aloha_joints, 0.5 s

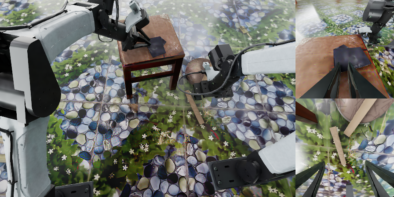R joints 4 105 48 -29 1 5, 289 -275 112, 7 -1 -100, -4 -100 1, 95. L joints -22 139 118 -36 53 51, 474 -43 264, 0 -86 -51, -100 -1 0, 20. Camera 67 18 677, 40 -7 -92, -14 -99 2
[-0.376, 2.432, 2.053, -0.625, 0.926, 0.896, 0.20, 0.063, 1.836, 0.837, -0.502, 0.014, 0.095, 0.96]

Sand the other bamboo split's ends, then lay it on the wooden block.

[-0.377, 2.452, 2.036, -0.643, 0.895, 0.891, 0.20, 0.113, 1.812, 0.723, -0.415, -0.001, -0.022, 0.97]
